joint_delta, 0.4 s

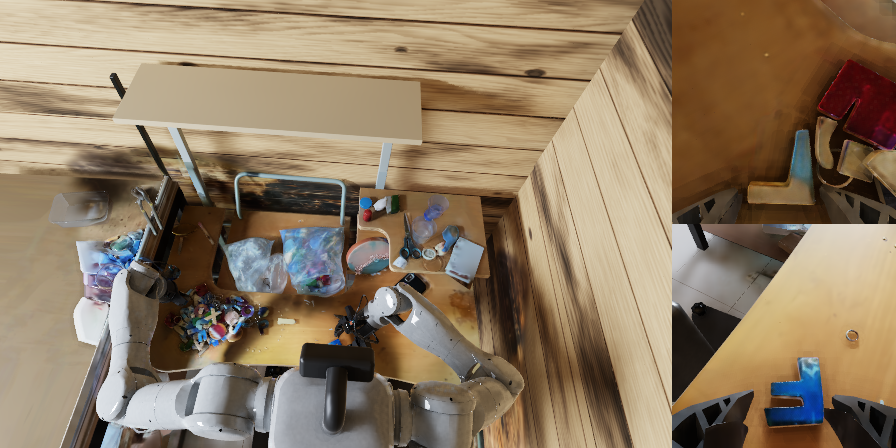R joints -63 -49 35 -105 -1 13 71, 245 -9 31, -30 57 -77, 88 47 0, 46. L joints 93 -31 -95 -73 2 42 -64, 355 533 15, 24 -11 -97, -41 -91 0, 43. Camera -99 -3 1283, 52 3 -85, 8 -100 1

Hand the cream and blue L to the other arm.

R523523499484522503507499 L497497501501501499504485
